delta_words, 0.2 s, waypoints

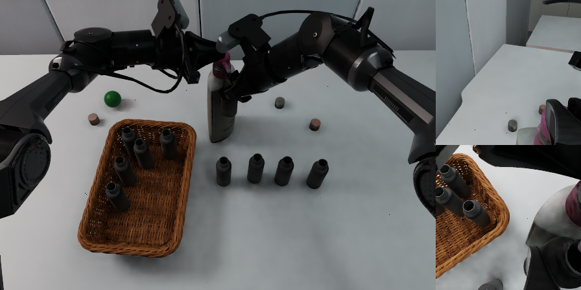R 21 497 453, -57 77 30, 63 18 75, 30. L -4 447 500, 91 28 32, 34 -3 -94, 9. Camera 696, -1 84 55, 100 1 0

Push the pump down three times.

R right 0 tipaway 0 close 11 L right 1 up 26 near 1 tipaway 2 close 1
